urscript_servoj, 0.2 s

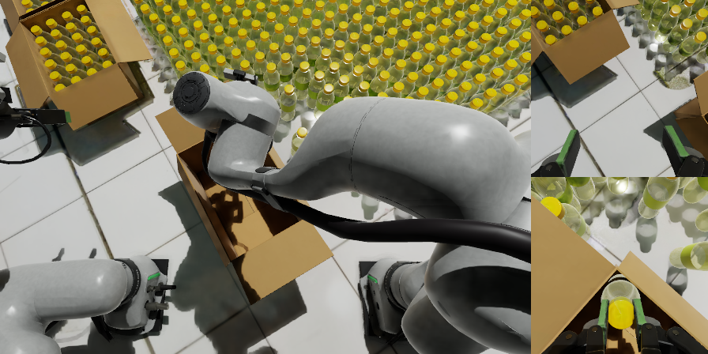R joints 47 10 6 -118 -25 131 87, 411 52 219, 29 -11 -95, -29 -96 2, 30. L joints 5 -63 7 -161 2 127 10, 349 446 403, 48 1 -88, 1 -100 0, 91. Camera 59 -45 929, 28 4 -96, 1 -100 -4
servoj([0.8125, 0.1812, 0.1019, -2.0593, -0.4317, 2.2908, 1.5116]) # right
rq_move(172) # right
servoj([0.0811, -1.0988, 0.1187, -2.8059, 0.0436, 2.2115, 0.1718]) # left
rq_move(0) # left

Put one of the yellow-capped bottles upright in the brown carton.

servoj([0.8124, 0.2261, 0.0930, -2.0731, -0.4592, 2.3553, 1.5705]) # right
rq_move(254) # right
